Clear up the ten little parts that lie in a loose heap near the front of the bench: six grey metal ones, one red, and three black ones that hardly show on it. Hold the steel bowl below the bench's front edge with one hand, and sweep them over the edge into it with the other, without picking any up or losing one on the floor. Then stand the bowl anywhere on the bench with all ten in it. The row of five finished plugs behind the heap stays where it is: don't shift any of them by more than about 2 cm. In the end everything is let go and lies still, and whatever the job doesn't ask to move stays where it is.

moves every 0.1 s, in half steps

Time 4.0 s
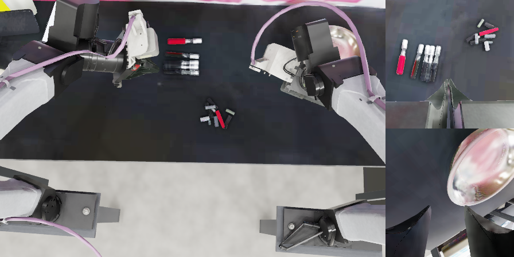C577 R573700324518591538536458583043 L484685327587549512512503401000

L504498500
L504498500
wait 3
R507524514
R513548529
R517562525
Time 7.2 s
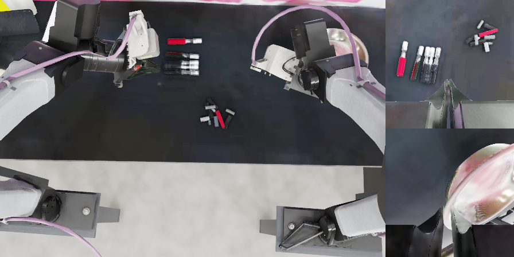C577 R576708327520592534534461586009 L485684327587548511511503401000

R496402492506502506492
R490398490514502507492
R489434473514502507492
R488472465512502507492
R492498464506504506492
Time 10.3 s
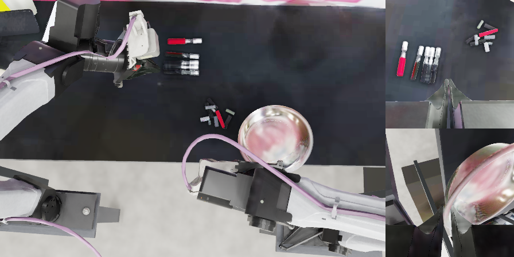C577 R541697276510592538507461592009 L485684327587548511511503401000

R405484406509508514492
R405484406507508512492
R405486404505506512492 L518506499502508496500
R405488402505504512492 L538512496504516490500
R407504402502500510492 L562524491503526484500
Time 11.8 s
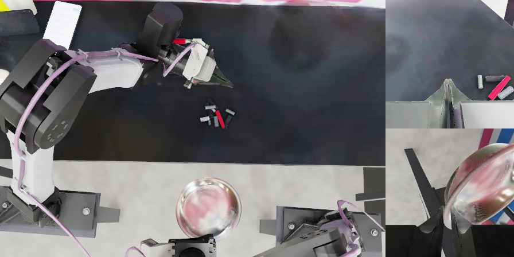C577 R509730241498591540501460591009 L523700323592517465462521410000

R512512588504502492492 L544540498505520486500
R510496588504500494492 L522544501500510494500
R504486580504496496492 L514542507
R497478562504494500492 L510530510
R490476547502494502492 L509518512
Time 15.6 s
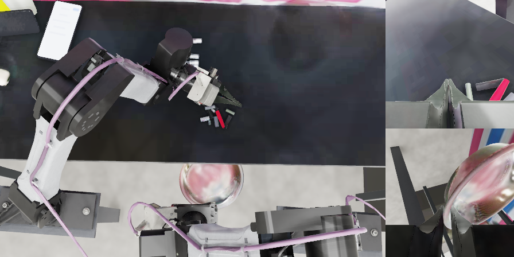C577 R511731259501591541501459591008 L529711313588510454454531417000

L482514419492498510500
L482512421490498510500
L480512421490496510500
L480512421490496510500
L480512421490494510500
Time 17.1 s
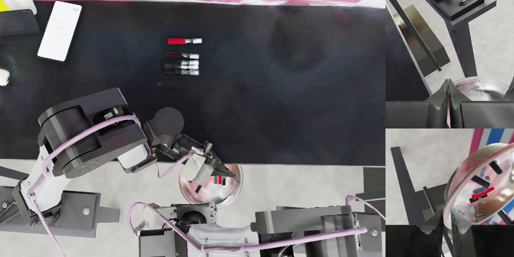C577 R510731259501591541501459591008 L525713274587512451450527418000

L486498457
L489494475
L491494488500494500500
L492466506500488502500
L490442508498484504500
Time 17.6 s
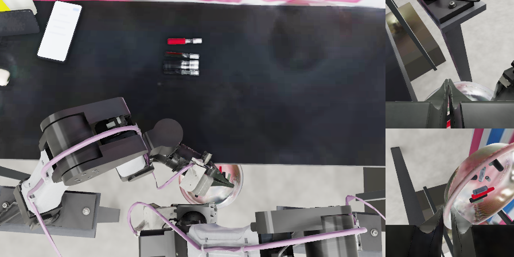C577 R510731259501591541501459591008 L524712269587514452450523416000

L481402523500476504500
L472382537500472504500
L447402569500466504500
L427430596500464506500
L407470607496464510500
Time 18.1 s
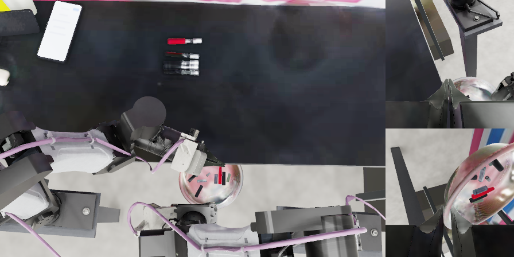C577 R510731259501591541501459591008 L516695281593519469465517408000

L401480603498468508500
L398482595500476506500
L400484589502480506500
L404478589506482504500
L412464594514484499500
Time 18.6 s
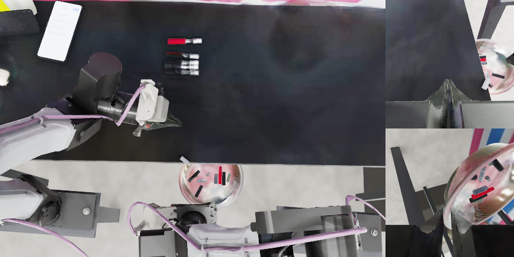C577 R510731259501591541501459591008 L494696302595530489487502401000

L424454594518486497500
L434456585520490497500
L453462562522494495500
L468470544522498495500
L483484519514502495500
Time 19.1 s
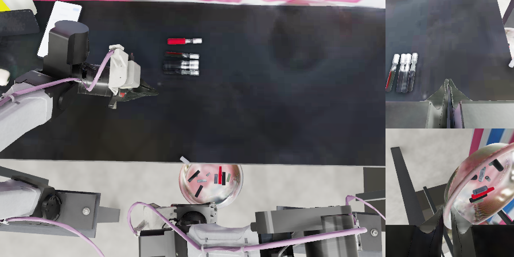C577 R510731259501591541501459591008 L483691317595532499497506400000

L492488510510504498500
L496490504508504498500
L498490504508502498500
L496490502508502496500
L496490502506502496500
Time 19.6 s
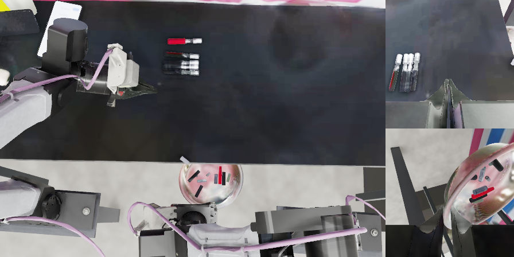C577 R510731259501591541501459591008 L483691317595531499496507400000

L496490502506502496500
L496490502506502498500
L496492502506500498500
L496492502506500498500
L496492502506500498500
L496492502506500498500
L496492502506500498500
L496492502506500498500
R488500501 L513496485510508494500
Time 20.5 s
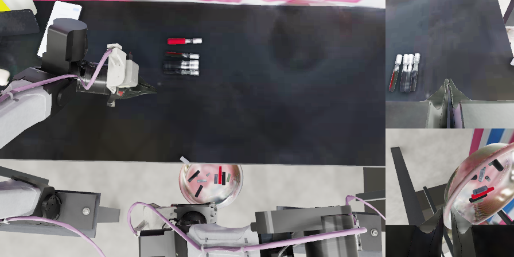C577 R510731259501591541502459591008 L483690318595531499496509400000

R474502501502500498492 L528502467513516489500
R456504502 L549520430511528487500
R452510502504498496492 L563538399505538488500
R456512504504498496492 L569546389501542488500
R460512504504498496492 L567552387497542488500
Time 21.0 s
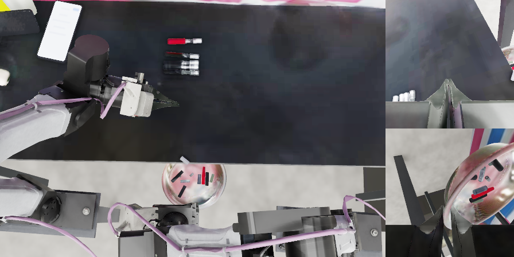C577 R500730259499591541502459591008 L494690309597521486480528406000

R472510503504498494492 L561556387498540490500
R484510505504500494492 L555560391496540492500
R496508504504500494492 L536570414492528498500
R504508504 L517580437488518505500
R506510504 L500578458486508509500
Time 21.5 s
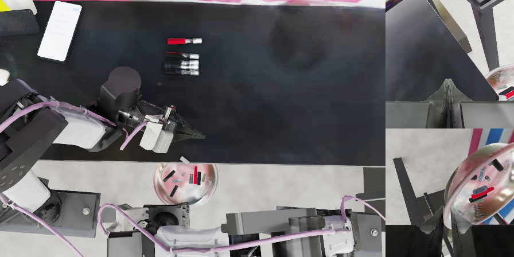C577 R495731259500590543502457590008 L508701293592512463462538416000

R508510504 L492572468488504509500
R508510502 L489554477490502508500
R508510502 L489544479490502508500
R508510502 L489526481492500506500
R508510502 L491520480494500506500
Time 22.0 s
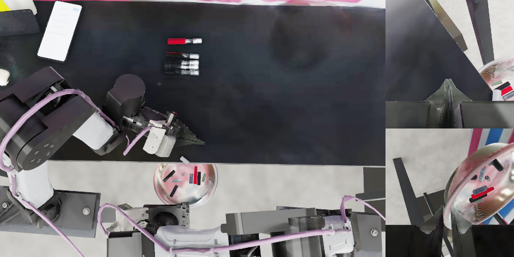C577 R495731259500590543502457590008 L508708292592513463460536416000

R508510502 L491516480494500506500
R506508502 L491516482494500506500
R504504502 L489516483494500506500
L489516483494500506500
L489516483492500506500
L489516483492500506500
L489514483494500506500
L489516483494500506500
L489516485494500506500
L489514483492500506500
L489514483492500506500
L489536481492500506500
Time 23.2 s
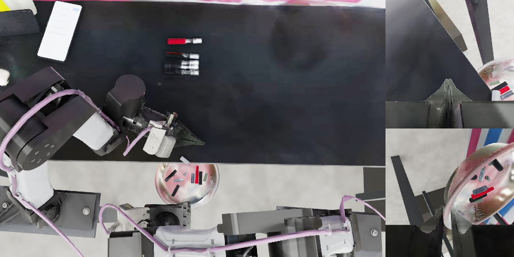C577 R496732259502590543501457590008 L508708292592513462460537416000

L489556479494500506500
L486554463490500508500
L488536451490500508500
L485522439488502511500
L483516439487504515500
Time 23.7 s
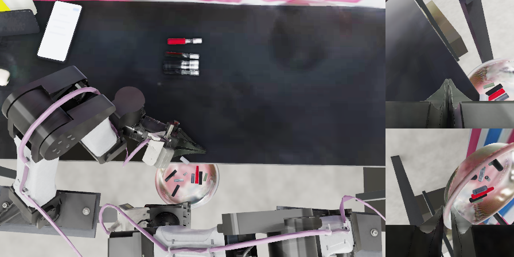C577 R496732259502590543501457590008 L508711286591511460459540418000

L483514439487506515500
L483512437491510512500
L483514439490512510500
L483514439492514508500
L483510439494514508500
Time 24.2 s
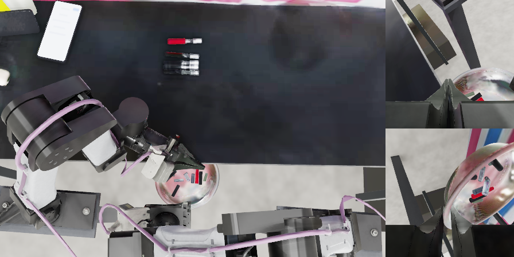C577 R496732259502590543501457590008 L507711278588513453452536420000

L481510435494516508500
L483504439496516504500
L485498443500518500500
L488496457500512500500
L489496471500508500500
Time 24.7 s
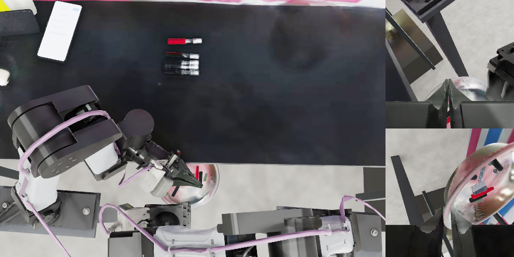C577 R496732259502590543501457590008 L506713268582514444443532424000

L487470487498498502500
L488444493498490504500
L479410511496478508500
L471398531492468510500
L449416567494460510500
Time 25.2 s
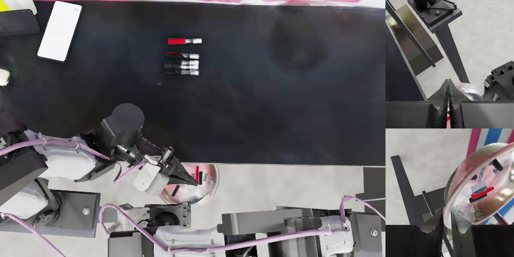C577 R496732259502590543501457590008 L504700268584516448446528420000

L428448594493456512500
L417476606495458512500
L417474608500468504500
L421466610508474500500
L423462610516478495500
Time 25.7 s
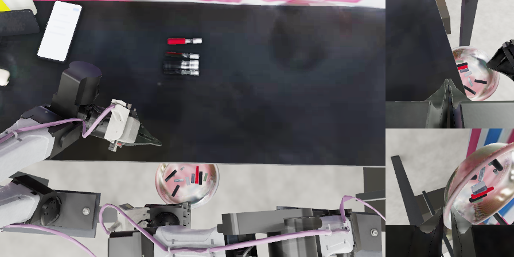C577 R496732259502590543501457590008 L483695292594526477476503403000

L425460612524480495500
L424466616526480497500
L431474609528482499500
L437478603528484501500
L454484574524490501500
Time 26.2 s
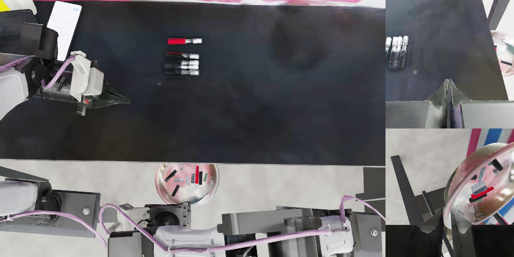C577 R496732259502590543501457590008 L467690313596529495494504400000

L466490552518494501500
L483496525512498501500
L493500512508500502500
L496502502
hold
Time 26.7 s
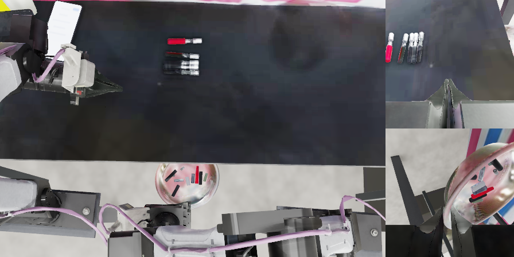C577 R496732259502590543501457590008 L465689318596529498495510401000

hold
hold
hold
hold
hold
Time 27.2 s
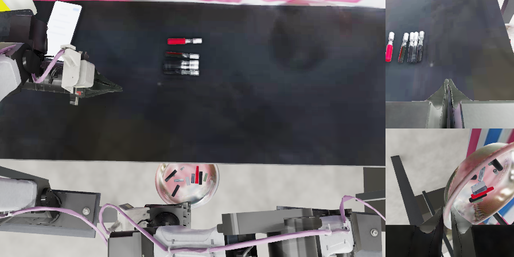C577 R496732259502590543501457590008 L464690318595530498495511401000

hold
hold
R499500480
R500502458
R497506430
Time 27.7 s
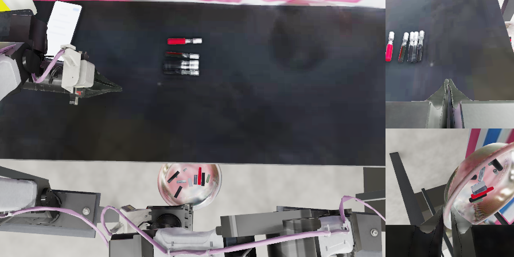C577 R498732259504590544500456590008 L464690318595530498495511401000

R487508401
R481482399498502508492
R484456409498504510492
R481418439499508512492
R478388463497508514492
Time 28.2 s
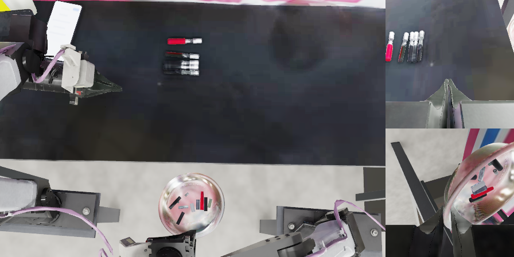C577 R500727243509588547495453588008 L464690318595530499495511401000

R473362477497506518492
R465346482495504522492
R478354507497502522492
R496370534497502520492
R521410571499500516492
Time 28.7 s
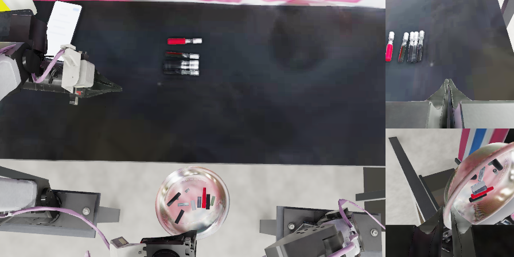C577 R500703245506588547499453588008 L464690318595530499495511401000

R535442602499500514492
R556470619500496508492
R562484623500492502492
R562486621500490500492
R562484621500488500492
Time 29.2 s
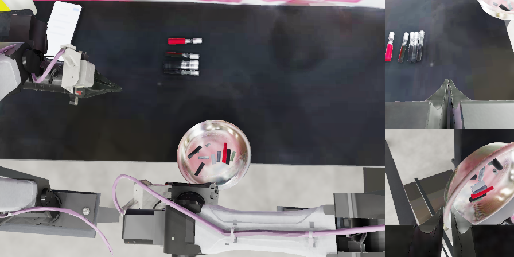C577 R511700271505589546506454589008 L464690318595530499495511401000

R560494617502486500492
R558504613502484500492
R544524580500484496492
R528538547500484496492
R511546515498484498492
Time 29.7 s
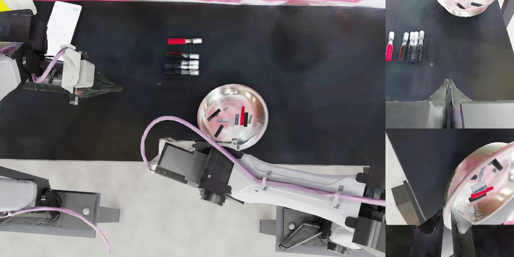C577 R521706290504588547505452588008 L464690318595530499495511401000

R502548502496488498492
R502540496496492498492
R502532494496494498492
R500512494496496500492
R502506490494496500492
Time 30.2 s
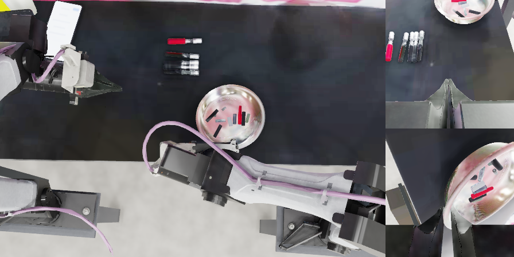C577 R521710291503587549502451587008 L464690318595530499495511401000

R501506488492496500492
R501506488492496500492
R501506488492496500492
R501506488492498500492
R501506488492498500492
R500506490494498502492
R498506490494498502492
R501506488492498500492
R501506488492498500492
R500506490494498502492
R498506490494498502492
R499506488492498502492
R501506488492498500492
R501506488492498500534 L500498500500500500540
R500506490494498502534 L500498500500500500540
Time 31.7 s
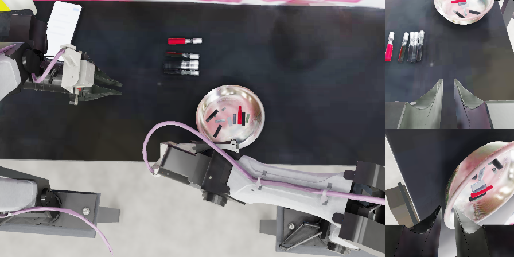C577 R521710291503587548501452587028 L464690318595530498495511401027

R498506490494498502525 L500500500500500500528
R498506492494498502500
R498504492
R498504492
R498504494
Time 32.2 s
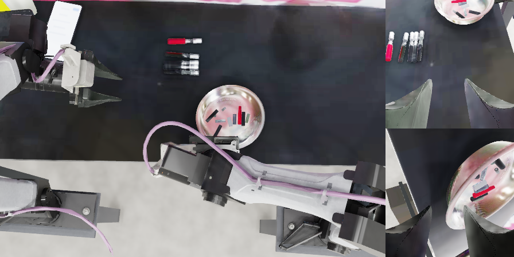C577 R521710290503588548501452588041 L464690318595530498495510401042

R498504494
R498504494
R498504494
R498478490
R497450486
R491406484500500506500
R469368487505500518500
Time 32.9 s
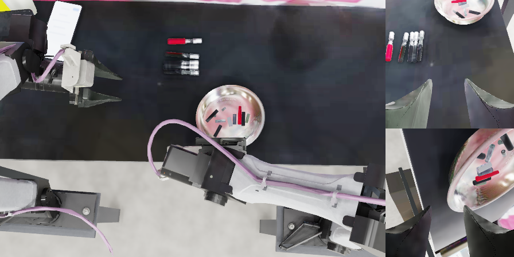C577 R526707288511589544496457590041 L464690318595530498495510401042

R479370481507500524500
R501392472507502522500
R515430471505502516500
R511456477505504516500
R499472488505504514500
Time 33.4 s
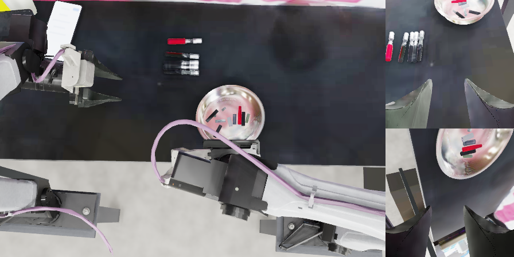C577 R528689283505589545498455589041 L464690318595530498495510401042

R496480492502504510500
R496486496502502508500
R494488496502502508500
R492488496502502508500
R492488496502502508500
R492488496502502508500
R492488496502502508500
R492488496502502508500
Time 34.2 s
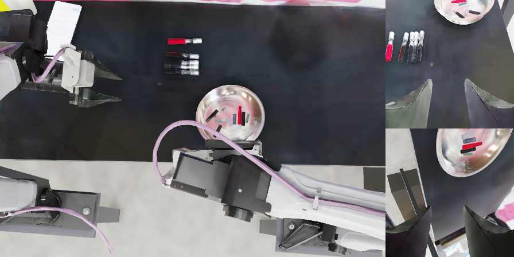C577 R529688283505589545499455589041 L464690318595530498495510401042

R492488496502502508500
R494488498502500506500
R494490500
R496492502
R496492502
R496492502
R496492502
R496492502
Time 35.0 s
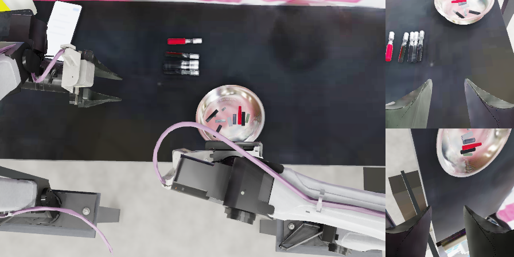C577 R528688282503589545500455589041 L464690318595530498495510401042

R496492502
R496494502
R496496500
R498496500
hold
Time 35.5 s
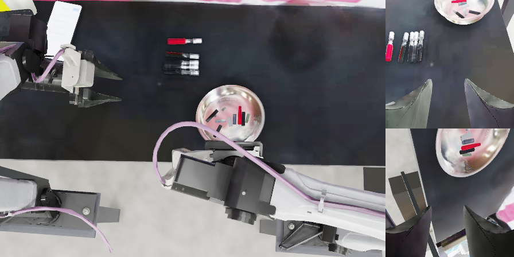C577 R528687283503589546500454589041 L464690318595530498495510401042

hold
R498498502
R498498502
R498498502
hold
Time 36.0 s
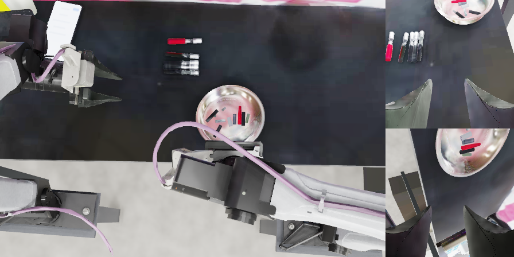C577 R528687283503589546500454589041 L464690318595530498495510401042

hold
hold
hold
hold
hold
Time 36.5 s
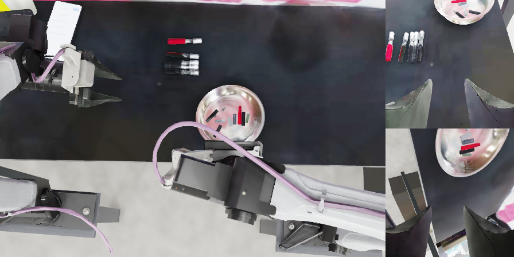C577 R528687283502589546501454589041 L464690318595530498495510401042

done
